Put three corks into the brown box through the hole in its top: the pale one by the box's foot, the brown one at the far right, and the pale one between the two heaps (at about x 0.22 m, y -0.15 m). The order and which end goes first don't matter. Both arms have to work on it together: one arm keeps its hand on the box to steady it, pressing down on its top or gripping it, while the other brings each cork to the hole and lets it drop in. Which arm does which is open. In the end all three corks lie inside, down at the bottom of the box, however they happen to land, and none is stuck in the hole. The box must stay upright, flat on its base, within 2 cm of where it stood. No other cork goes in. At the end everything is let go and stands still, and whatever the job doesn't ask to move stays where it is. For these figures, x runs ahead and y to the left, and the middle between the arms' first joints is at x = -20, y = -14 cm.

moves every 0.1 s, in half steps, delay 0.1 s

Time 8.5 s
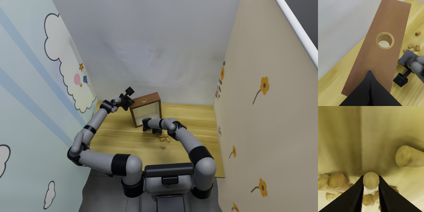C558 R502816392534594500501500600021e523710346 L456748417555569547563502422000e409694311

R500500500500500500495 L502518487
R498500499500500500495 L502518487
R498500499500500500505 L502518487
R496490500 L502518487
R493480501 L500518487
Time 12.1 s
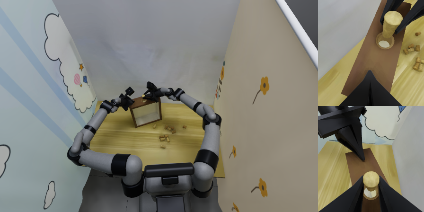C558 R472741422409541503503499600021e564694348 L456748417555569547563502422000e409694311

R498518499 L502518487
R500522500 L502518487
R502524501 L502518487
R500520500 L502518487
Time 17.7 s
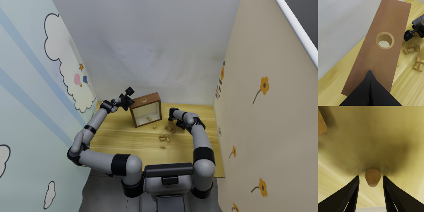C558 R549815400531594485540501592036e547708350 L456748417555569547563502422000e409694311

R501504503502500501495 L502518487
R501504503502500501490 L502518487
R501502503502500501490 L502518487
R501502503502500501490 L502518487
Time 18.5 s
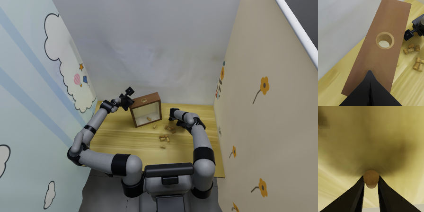C558 R550815401531594487540500592020e547708350 L456748417555569547563502422000e409694311

R496500498500500500495 L502518487
R496500498500500500495 L502518487
R498500499500500500505 L502518487
R496490500 L502518487
R490480502 L502518487
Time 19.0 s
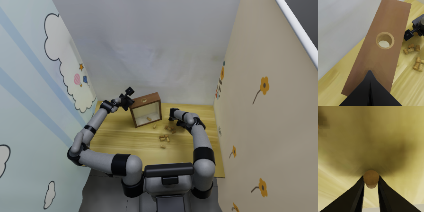C558 R549815400531594487540500592020e547706350 L456748417555569547563502422000e409694311

R476450504504496506500 L502518487
R464422509506494512500 L502518487
R449394518511490523500 L502518487
R439380517517486533500 L500518487
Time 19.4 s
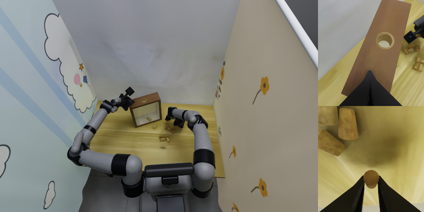C558 R539804399522597490533502594020e551696348 L456748417555569547563502422000e409694311

R427376514518482540500 L500518487
R424376515517480544500 L502518487
R421376517513484546500 L503518488
R419376516511486547500 L502518487
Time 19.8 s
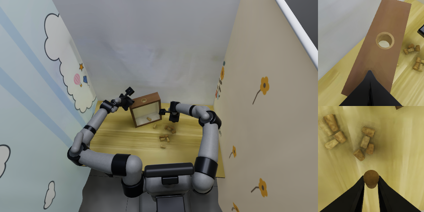C558 R521781400492600501518500598020e561679342 L456748417555569547563502422000e409694311

R415378515510486549500 L500518487
R415382515507488550500 L500518487
R416388517504488551500 L502518487
R415392519504488551500 L503518488
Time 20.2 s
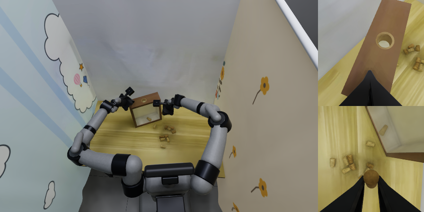C558 R502757403456590503507500600020e568673338 L456748417555569547563502422000e409694311

R414414527503492555500 L502518487
R415436534501494558500 L500518487
R426474548498498559500 L500518487
R426494557497500561500 L502518487
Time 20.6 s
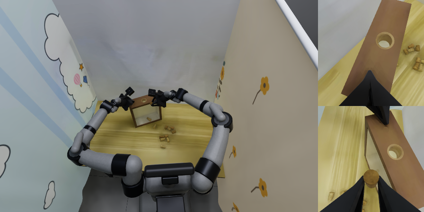C558 R484741411423564504502497600020e569679341 L456748417555569547563502422000e409694311

R434510550496500549500 L502518486
R444518542496500536500 L502518487
R466514528498498519500 L503518488
R482512518499498506500 L504518487
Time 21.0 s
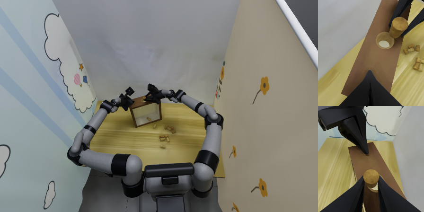C558 R473744420409541503503500600020e566693347 L456748417555569547563502422000e409694311

R494504508 L502518487
R501496507 L502518487
R502496501 L502518487
R503496504 L500518487
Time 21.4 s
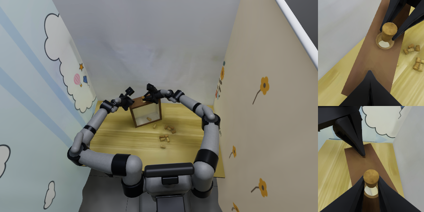C558 R472744421409541503503500600020e564695349 L456748417555569547563502422000e409694311

R503496504 L500518487
R502496501 L502518487
R502498501 L502518487
L502518487
R504500502 L502518487
R504504502 L502518487
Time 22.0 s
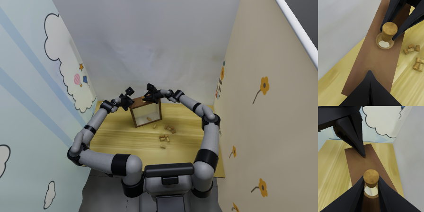C558 R472744421409541502502500600020e564695349 L456748417555569547563502422000e409694311

R505510504 L502518487
R504514502 L502518487
R503518499 L502518487
R499518497 L500518487
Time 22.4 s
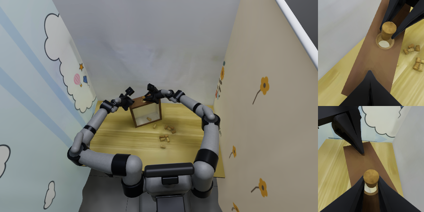C558 R473746422409541503502499600020e564696349 L456748417555569547563502422000e409694311

R500516500 L500518487
R500514500 L502518487
R500510500500500500518 L503518488
R498508499500500500518 L502518487
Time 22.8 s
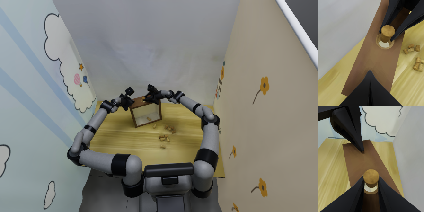C558 R473747422409541503502499600026e564697349 L456748417555569547563502422000e409694311

R501506498498500499512 L500518487
R501506498 L500518487
R501506498 L502518487
R501506498 L503518488
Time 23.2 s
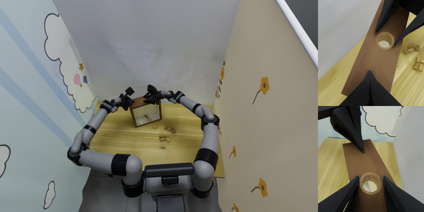C558 R473748422409541502502499600037e563697349 L456748417555569547563502422000e409694311

R500504500 L502518487
L500518487
L500518487
L502518487
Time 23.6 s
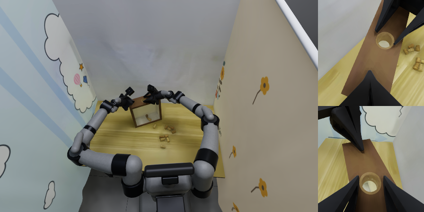C558 R473748422409541502502499600037e564697349 L456748417555569547563502422000e409694311

L503518488
R502492496 L502518487
R502484492 L500518487
R509478476501492489500 L500518487
R519472465501486480500 L502518487
R529476445505474467500 L503518488
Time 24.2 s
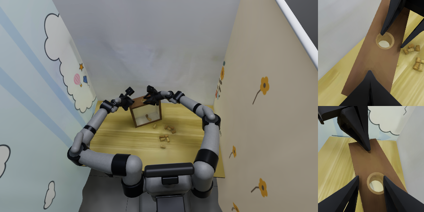C558 R474746417411546497497501600037e565692347 L456748417555569547563502422000e409694311

R534490430507466457500 L502518487
R536508426512462452500 L500518487
R535516432515460451500 L500518487
R530532443517460451500 L502518487
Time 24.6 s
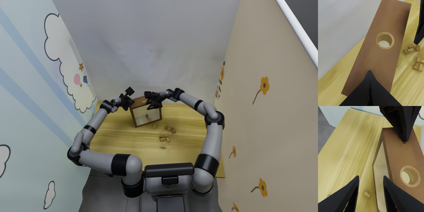C558 R481748402434572480470500596037e564681344 L456748417555569547563502422000e409694311

R523542451521458452500 L503518488
R514550453524456456500 L502518487
R514554458525456457500 L500518487
R510558469530454461500 L500518487
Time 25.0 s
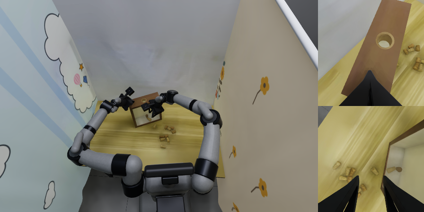C558 R487760393469593479444500583037e557676342 L456748417555569547563502422000e409694311

R506562478533452465500 L502518487
R501570489534452470500 L502518487
R497576496534450472500 L502518487
R493580501536450475500 L502518487
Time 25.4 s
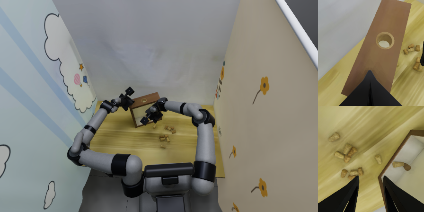C558 R489775391498600497420500560037e547676342 L456748417555569547563502422000e409694311

R491582505537450478500 L502518487
R496582509537454482500 L502518487
R494586508535458488500 L502518487
R493578510526468492500 L502518487
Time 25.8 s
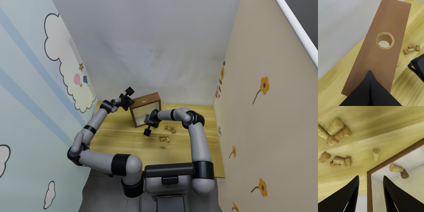C558 R490792394508596525405500531037e538681344 L456748417555569547563502422000e409694311

R492570512518478495500 L502518487
R494546517511488501500 L502518487
R497530512 L500518487
R498512508e512520508 L500518487
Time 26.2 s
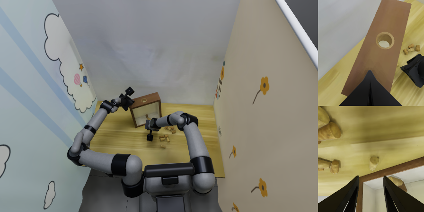C558 R489803396507594533402500521037e534688346 L456748417555569547563502422000e409694311

R498504504e511510505 L502518487
L502518487
L502518487
L502518487
